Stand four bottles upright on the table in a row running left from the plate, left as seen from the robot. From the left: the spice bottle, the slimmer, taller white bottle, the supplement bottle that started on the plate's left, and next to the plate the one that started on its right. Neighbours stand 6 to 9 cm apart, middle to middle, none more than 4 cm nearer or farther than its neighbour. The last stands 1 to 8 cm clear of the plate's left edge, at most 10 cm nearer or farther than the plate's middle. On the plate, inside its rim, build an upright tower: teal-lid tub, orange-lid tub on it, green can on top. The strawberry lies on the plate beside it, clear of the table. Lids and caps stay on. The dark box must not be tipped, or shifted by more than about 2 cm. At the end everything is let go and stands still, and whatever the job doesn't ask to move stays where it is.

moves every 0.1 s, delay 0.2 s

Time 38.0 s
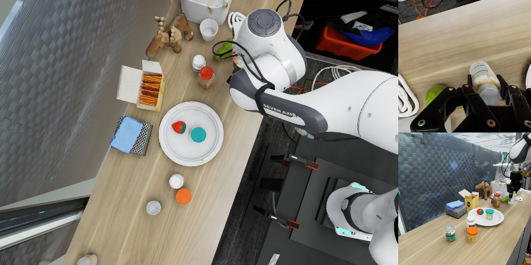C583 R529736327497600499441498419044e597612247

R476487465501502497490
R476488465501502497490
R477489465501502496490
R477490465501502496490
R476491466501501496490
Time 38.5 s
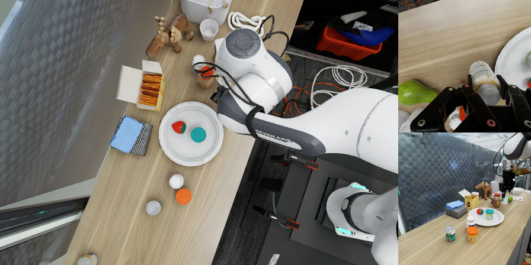C583 R517732313497600499441497419044e597610243

R475491467501501496490
R475492468501502496490
R473492469502502496490
R471493470502502496490
R470493470502502496490
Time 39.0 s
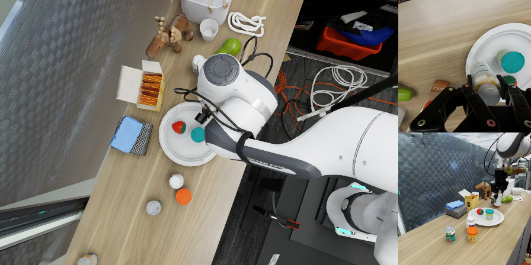C583 R506730298497600498441497419044e596610239

R468495471502502496490
R467497472502502496490
R466499474502502496490
R464502474502502496490
R463503475502502496490
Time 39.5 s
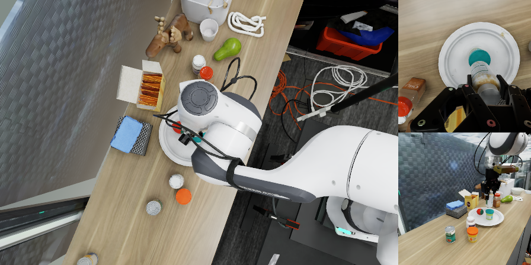C583 R495727283497600498441497419044e594610236

R462504475502502496490
R461504475502502496490
R460505475502502496490
R459505475502502496490
R459506475502502496490
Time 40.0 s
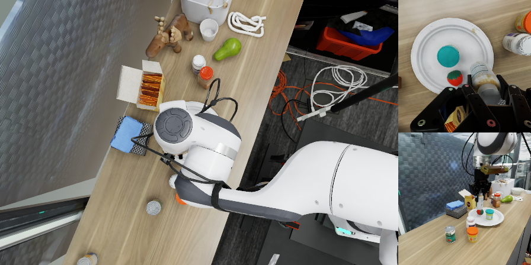C583 R483727270496600498441496419044e588612235

R459506475502502496490
R459507475503502496490
R460508474503502496490
R460509473503502496490
R460509473503502496490
